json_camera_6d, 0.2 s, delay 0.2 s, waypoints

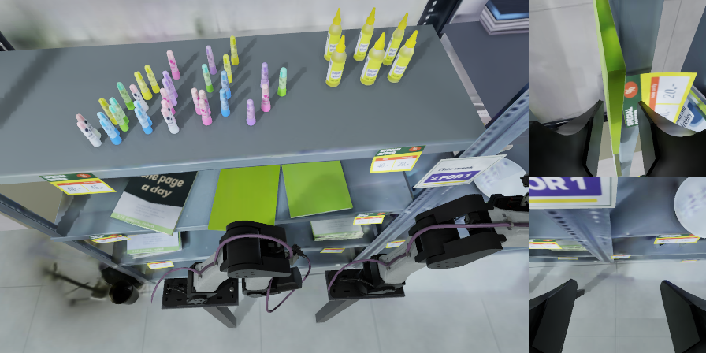R 555 86 761, -2 -43 90, 100 -6 0, 87. L -36 164 975, 0 -76 65, 1 65 76, 34. Camera 931, -1 -50 -87
{"right": {"position": [0.555, 0.086, 0.761], "rotation": [-0.060, -0.898, -0.435, 0.998, -0.065, -0.004], "gripper": 0.087}, "left": {"position": [-0.036, 0.164, 0.975], "rotation": [1.000, -0.008, -0.003, 0.007, 0.652, 0.758], "gripper": 0.034}}

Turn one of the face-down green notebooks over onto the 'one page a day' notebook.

{"right": {"position": [0.555, 0.086, 0.761], "rotation": [-0.059, -0.898, -0.436, 0.998, -0.064, -0.004], "gripper": 0.087}, "left": {"position": [-0.035, 0.156, 0.975], "rotation": [1.000, -0.005, 0.002, 0.001, 0.661, 0.750], "gripper": 0.000}}
